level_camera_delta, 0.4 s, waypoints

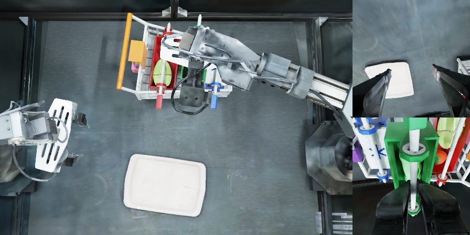R 52 670 245, 3 97 26, -99 0 13, 5. L -221 711 41, 18 98 -3, 21 -1 98, 61. Camera 862, 1 99 14, 100 -1 0

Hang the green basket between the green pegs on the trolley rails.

R499533500499500500495 L500500500500500500501
